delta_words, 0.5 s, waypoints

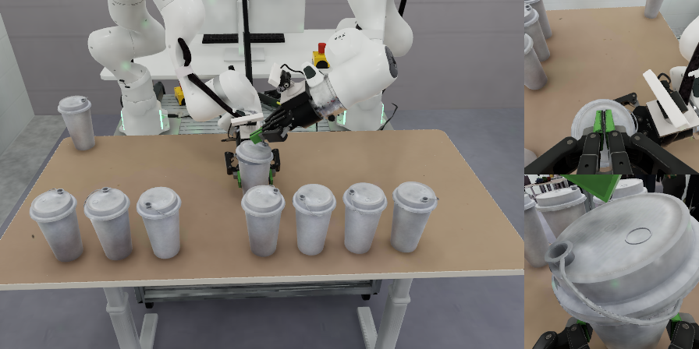R -19 667 892, 11 26 -96, -99 0 -12, 68. L -16 543 903, -82 57 7, 9 0 100, 0. Camera 729, 0 58 81, 100 0 0

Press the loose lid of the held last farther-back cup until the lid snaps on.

R right 1 up 1 near 1 tipaway 0 close 39 L down 18 tipaway 0 open 1
